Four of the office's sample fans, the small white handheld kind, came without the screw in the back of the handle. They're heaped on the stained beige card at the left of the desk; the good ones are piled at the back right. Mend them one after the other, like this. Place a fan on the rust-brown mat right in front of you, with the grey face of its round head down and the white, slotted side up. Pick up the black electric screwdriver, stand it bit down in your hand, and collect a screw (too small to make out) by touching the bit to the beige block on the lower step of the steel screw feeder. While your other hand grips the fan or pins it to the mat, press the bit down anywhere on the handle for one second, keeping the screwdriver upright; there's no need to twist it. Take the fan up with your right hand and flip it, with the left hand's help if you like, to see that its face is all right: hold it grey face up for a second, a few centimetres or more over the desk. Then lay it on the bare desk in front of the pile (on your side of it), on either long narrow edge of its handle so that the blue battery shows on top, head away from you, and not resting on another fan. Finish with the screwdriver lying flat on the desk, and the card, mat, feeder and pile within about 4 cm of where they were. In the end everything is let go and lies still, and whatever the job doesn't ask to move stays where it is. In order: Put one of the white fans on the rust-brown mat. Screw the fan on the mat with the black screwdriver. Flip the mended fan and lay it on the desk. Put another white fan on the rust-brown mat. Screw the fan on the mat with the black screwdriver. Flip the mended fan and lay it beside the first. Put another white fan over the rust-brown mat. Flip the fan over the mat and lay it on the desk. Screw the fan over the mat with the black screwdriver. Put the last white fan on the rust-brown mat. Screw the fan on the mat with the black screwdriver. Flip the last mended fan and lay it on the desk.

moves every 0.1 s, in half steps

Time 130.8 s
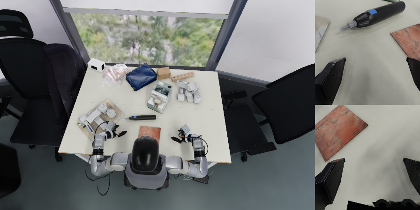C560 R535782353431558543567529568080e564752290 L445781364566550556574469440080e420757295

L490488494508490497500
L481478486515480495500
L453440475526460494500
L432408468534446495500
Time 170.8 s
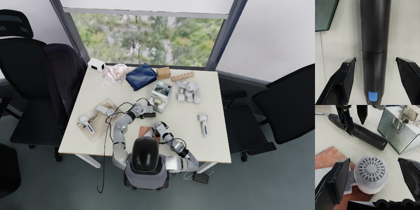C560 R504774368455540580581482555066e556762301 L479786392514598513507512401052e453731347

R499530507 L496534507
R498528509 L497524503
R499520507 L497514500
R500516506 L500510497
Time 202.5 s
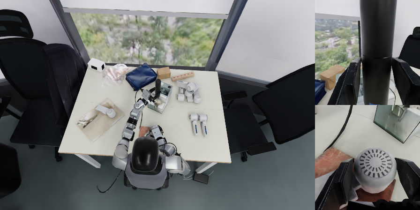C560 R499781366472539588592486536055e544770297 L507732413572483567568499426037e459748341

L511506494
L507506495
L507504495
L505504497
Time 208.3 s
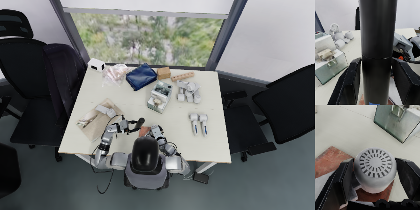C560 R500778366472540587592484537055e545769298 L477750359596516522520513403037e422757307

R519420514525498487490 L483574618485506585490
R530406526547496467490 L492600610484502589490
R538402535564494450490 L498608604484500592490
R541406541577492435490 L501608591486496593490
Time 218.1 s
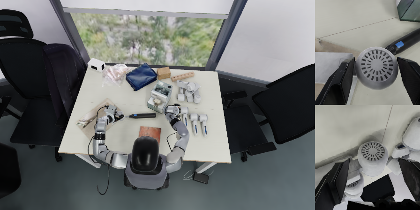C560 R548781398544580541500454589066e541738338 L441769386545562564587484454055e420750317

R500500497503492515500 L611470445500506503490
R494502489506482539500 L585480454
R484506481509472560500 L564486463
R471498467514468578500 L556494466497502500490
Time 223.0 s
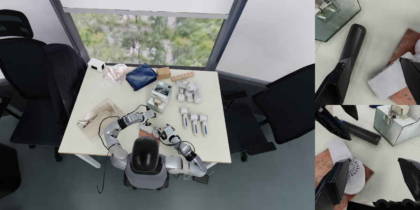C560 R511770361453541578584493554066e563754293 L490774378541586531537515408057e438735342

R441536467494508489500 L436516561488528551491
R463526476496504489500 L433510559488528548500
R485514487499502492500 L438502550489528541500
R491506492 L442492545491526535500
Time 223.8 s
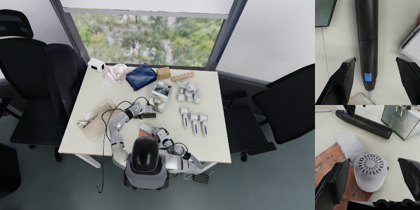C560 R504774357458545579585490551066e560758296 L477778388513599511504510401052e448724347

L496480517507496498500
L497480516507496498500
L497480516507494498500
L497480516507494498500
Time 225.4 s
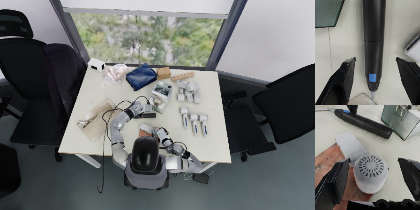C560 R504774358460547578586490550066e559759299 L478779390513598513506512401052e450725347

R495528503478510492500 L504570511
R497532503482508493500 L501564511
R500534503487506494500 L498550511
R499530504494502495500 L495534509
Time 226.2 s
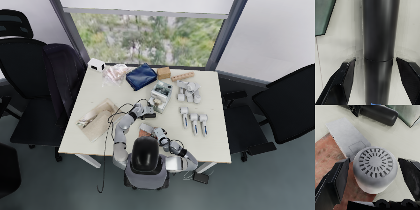C560 R503782359466556575588490547066e555762302 L480790392514598514506513401052e456732347

Re506494502 L493510496
L493510496499500502460
L496506499499500502460
L498502499500500500462
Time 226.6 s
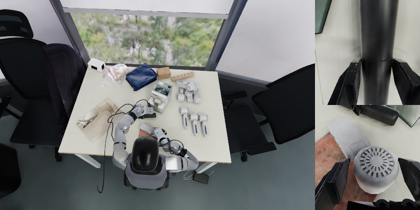C560 R503782359466556575587490547066e555761303 L479791392514598513506513401036e455732347

L497500500500500500464
R500500500499500502460 L498478499501500498464
R500500500499500502460 L498458499500500494464
R500500500499500502460 L511422502502504473490
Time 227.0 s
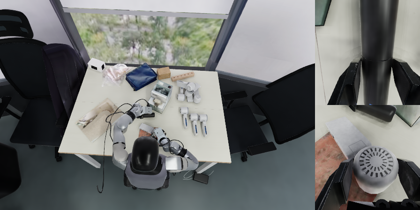C560 R503782359466556575588490547055e556761303 L477787392514598514506513401037e452730347

R500500500500500500460 L530398505505506449490
R499492502500494500460 L548374515510504424490
R497486503500486500490 L570360523517502409490
R493486508502460501490e538450520 L581348538525492403490
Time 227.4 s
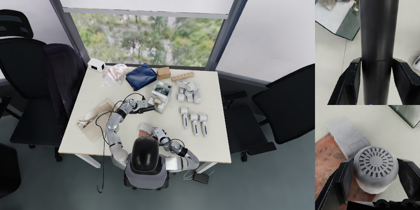C560 R503782359463557573586491551055e556760304 L480772395544588519512515402037e442726345

R491486513502440501490e546434524 L584344546531482403490
R491490519502424501490 L585338555534474402490
R482492518502416504490 L585334558535470404490
R489496519503412503490 L582334558536468407490e524534505
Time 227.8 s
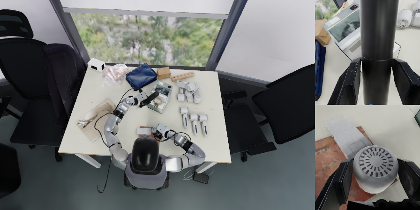C560 R500780362431557545551493586055e563749310 L493748405577545545541519411037e440729344

R493500518502412501490 L582334552536470407490e543538511
R500504516501424498490 L567342545530472413490
R502510513501434498490 L547350540528470419490
R505512510503460497490 L530398523516480435490
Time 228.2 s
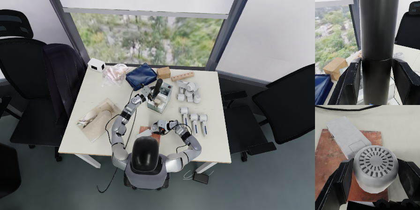C560 R498782363417556510508494600055e558747320 L506729413578501562562507422037e448736345

R508514509504480498490 L518434510512488449490
R508506507503494500490 L503478503508494470490
R503502508 L500502494507498480490
R503502505501502498516 L499506492508500488490
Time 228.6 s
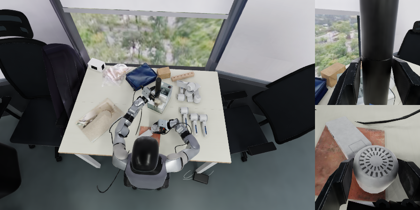C560 R498783363417555504501493600056e557748321 L507731414574490567567498426037e451740344

R503500505500502497516 L502498491508502491490
R502486507501504498513 L507492492509504492490
R501468508 L507494492508504494490
R501456508508524507500 L507500492507504495490
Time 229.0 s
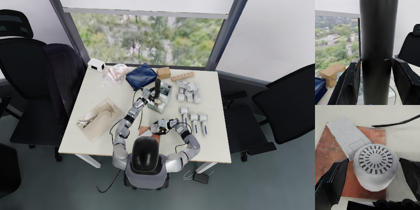C560 R499781363418556507503493600069e558748320 L506732414573485567567498426037e452742344

R503452508512544510500 L508506494
R503460505517568514500 L508508494
R500464506523580517500 L507510495
R502466507524588518500 L507510495
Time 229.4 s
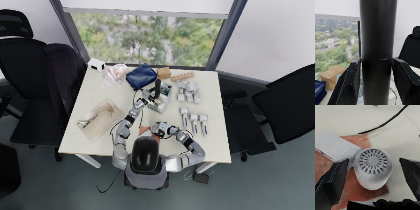C560 R500778364425549545544487589069e562749310 L506732413573482566567499426037e452743344

R506464508527590518500e487556436 L507510495
R511466509527590515500e463574445 L507510495
R515468507526588512500 L507510495
R520476507522568505500 L507510495
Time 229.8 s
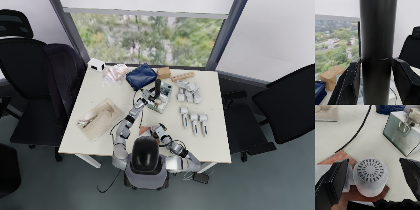C560 R500774365452535580582485555069e557760300 L506732413573482566567500426037e453743344

R516488500516548503500 L505508497
R510494498508524499500 L505506497
R501496496504510498500 L505508497
R501498496 L505508497
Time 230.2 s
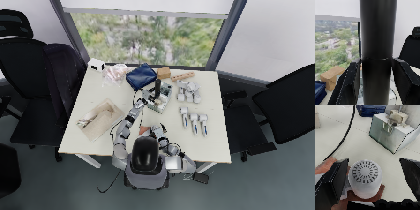C560 R502772365470529591592483536069e552765298 L506732413573482566567500426037e453743343

R498500496 L505506497
R498498496 L505506497
R498498496 L505506497
R498498496 L505506497
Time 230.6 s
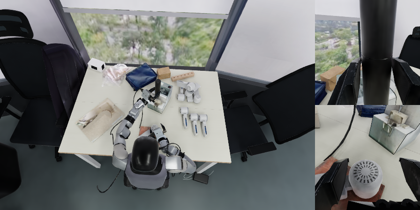C560 R502772365470529591592483536069e552765298 L506732413573482566567500426037e453743343

L505506497
L505506497
L505506497
L505508497
R497506500496502499500 L505496497
R494512500490502496500 L505486497
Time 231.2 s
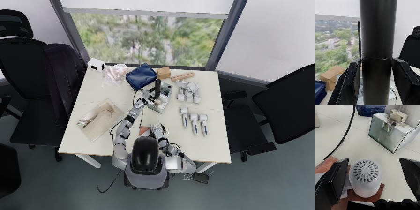C560 R502773365471530591592482535069e551765298 L506732413573483566567500426037e452743343

R490520502483504496500 L502468494
R490526502478504495500 L498448490498504499490
R492530503483504496500 L477454462502512494490
R498534506490502496500 L454458437508518488490
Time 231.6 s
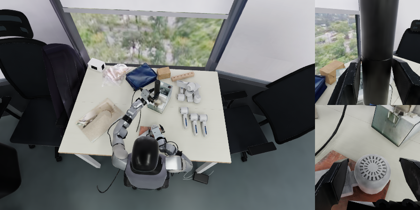C560 R500776365473539588592484535069e548767301 L505732411575490565566499424037e448742343

R498530509 L438472404512524486490
R496522507 L436472384516530485490
R499516504 L437472371519532484490
R499508502 L438470370518530482490
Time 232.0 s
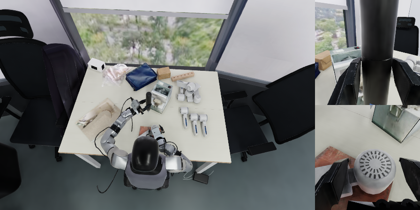C560 R500780366474540588592484535069e548767301 L492740394583492554554498416037e430749331

R499504502 L442468368520528480490
R499504502 L449468366518526482490e442504405
L461464368518522482490
L468462372519520484490
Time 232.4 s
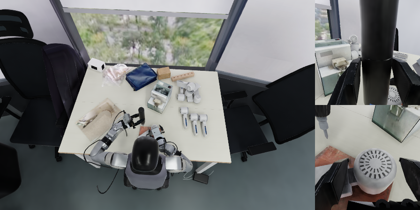C560 R500780366474540588592484535069e548767301 L482746367591488540540495409037e418750311

L483460391519514484490
L496464407517510486490
R500500500500500500460 L501476440516506490490
R500500500500500500460 L502494467515502495490
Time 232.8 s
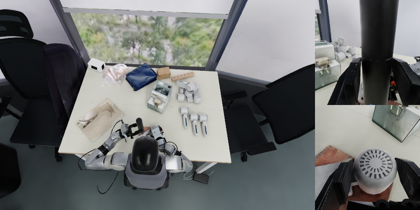C560 R500781366474540588592484535055e548767301 L481745353592483535534494406037e414748301

R500500500500500500460 L499504489514500493490
R500500500500500500460 L497514495510500495490
R500502500500500500460 L496514499508500497490
Re506496508 L496510499508500497490
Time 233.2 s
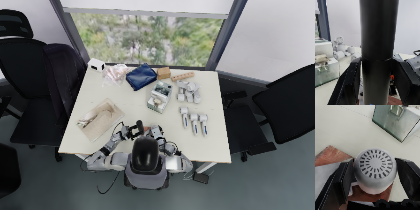C560 R500781366474540588592484535055e548767301 L481750352592481534533496406037e416751299

Re506494508 L496506499508498497490
L497508500508498497490
L496510502
L495512503
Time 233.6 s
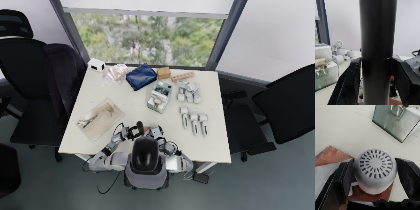C560 R500781366474540588592484535055e548767301 L481750351592476532533499405037e418754299

L495512503
L496510505
L496510505496496505490
L495510506496496505490
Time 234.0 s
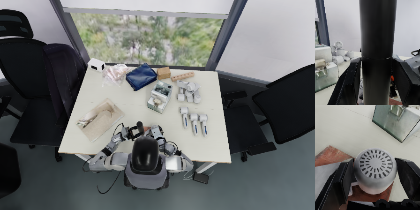C560 R500781366474540588592484535055e549767301 L481750351592476531532500405037e418754299

L495510506496496505490
L495510506497496503490
L495510506
L495510506497496503490
L493510505498496506490
L493510505498496506490
L495510506498496506490
L495510506498496506490
L493510505496496505490
L493510505
L493510505
L493510505
L495496506498498506490
L493482508498498506490
L492468525499502523490
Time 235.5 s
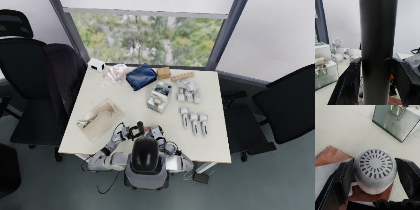C560 R500781366474540588592484535055e549767302 L482750351594482531531500405037e416751301

L488454545501504535490
R503488500 L487470573501508557490
R506474500 L491494587498510567490
R512444508512500492490 L486544599489508577490
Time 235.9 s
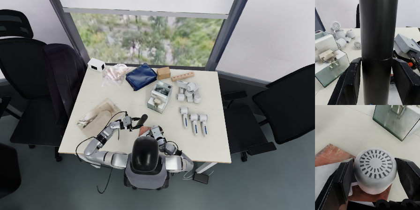C560 R500780366474542587592483536055e549766303 L481749363595519523521511403037e415739315

R518414518527500487490 L483580599482504582490
R529394533553498466490 L479608598483502591490
R536390541569496451490 L477616597484500595490
R540394545582496436490 L475612587490496594490
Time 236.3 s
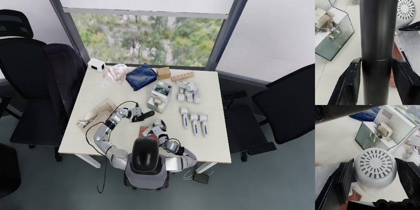C560 R506765372479521595582451529055e554760308 L482767379572568513510508401037e426736334

R536400541584494430490 L472602581496494594490
R538416535579494420490 L471580570499494584490
R538430533576492415490 L475560563504494575490
R536444526569492411490 L474542549507492553490
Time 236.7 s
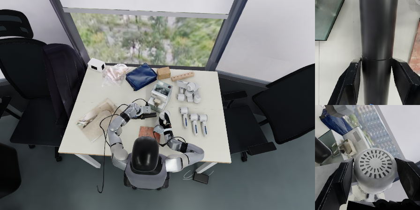C560 R514753378476490597545411501055e562748312 L481783388531595510505508401037e444734345

R536454520566490409490 L479528537508494536490
R535464514564500407490 L484516528510496516490
R536472513564510407490 L493506523509500505490
R536476510566522409490 L499494520510500498490
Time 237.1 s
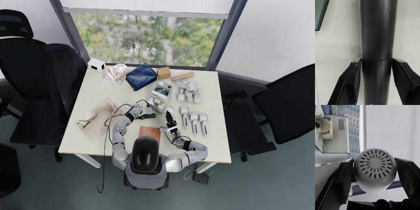C560 R520750381466476591499403474055e565740313 L479789390519598511507510401037e451735346

R543474508571528408490 L503490515507502498490
R542472507573526407490 L503484515507502498490
R539470504573522407490 L503484515507502498490
R536466502570518410490 L505484515507502498490
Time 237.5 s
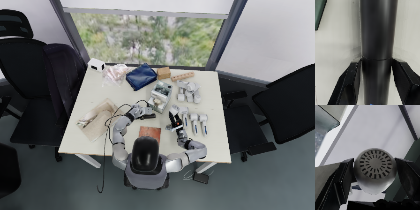C560 R529748382460462583441441445055e564740315 L479790390518598511507510401037e451735346

R533466499567512413490 L504484514507502498490
R525462498558506426490 L504484514507502498490
R520464499549504437490 L502486510
R513468500534502458490 L502490507
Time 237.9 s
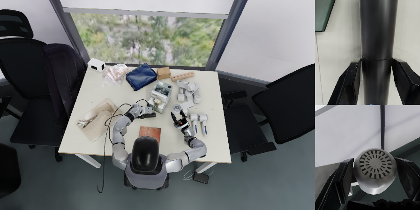C560 R533745382446458573424487436055e564740317 L479788391519597513506512401037e451735346

R510474501522502474490 L502494504
R506478502515500489490e501500496 L502498501
R505478504511500494490
R505478504511502496490
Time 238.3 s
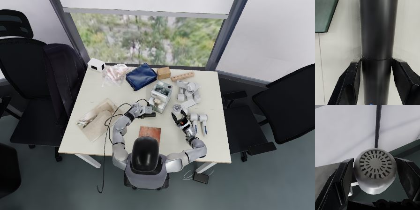C560 R533745382442459571424496435055e564740316 L479788392519597514506513401037e451735346

R505478504508502497490
R507478504510502498490
R503484503507502498490
R503488503
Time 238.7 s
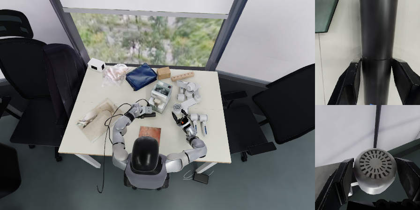C560 R534743382443458570423498436055e564739316 L479788392519597514506513401037e451735346

R499494502
hold
hold
hold
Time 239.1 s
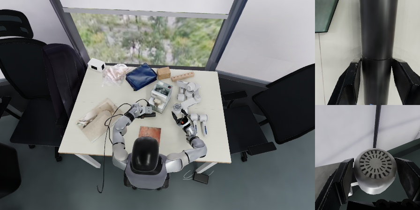C560 R534742382443457570423499436055e564739317 L479788392519597514506513401037e451735346

hold
L500504500
L500508500
L500514500
L503518497
L503514497498502499520
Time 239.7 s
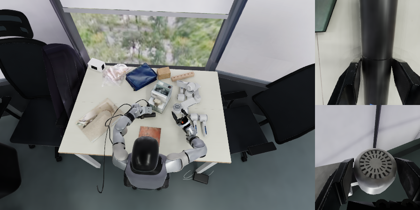C560 R534742382443457570423500436055e564739317 L479789392519597514507513401037e451735346

L501508498498500499520
L500498497498500499517
L495492493
R502502501493502505490 L489466485
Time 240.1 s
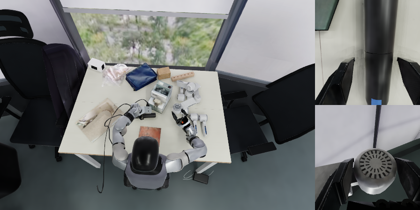C560 R534742382443457570423499437055e564739316 L478788392520597515507514401055e449734346

R505504504488506508490 L481444479
R505514512465516520490 L465434467496502499523
R504524520445524530490 L457440455494504498523
R500534524426532537490 L458454456494504498513
